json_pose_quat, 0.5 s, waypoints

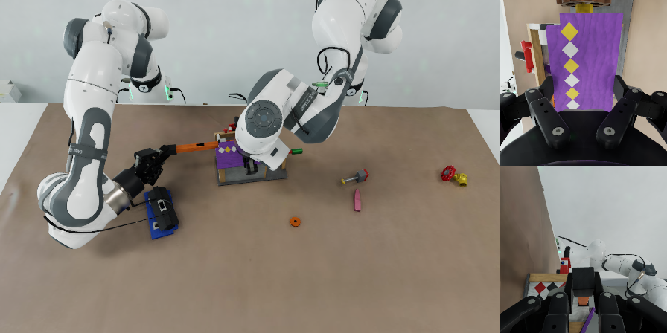R 471 -249 121, -81 59 1, 0 -2 100, 23. L 480 -16 133, -48 -7 -87, 87 13 -48, 75. Camera 1073 -34 853, -60 3 -80, 2 100 3
{"right": {"position": [0.471, -0.249, 0.121], "rotation": [0.317, 0.323, -0.626, -0.635], "gripper": 0.023}, "left": {"position": [0.480, -0.016, 0.133], "rotation": [0.163, -0.634, -0.732, 0.190], "gripper": 0.075}}

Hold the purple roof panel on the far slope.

{"right": {"position": [0.469, -0.222, 0.122], "rotation": [0.319, 0.318, -0.628, -0.635], "gripper": 0.000}, "left": {"rotation": [0.163, -0.633, -0.732, 0.190], "gripper": 0.035}}
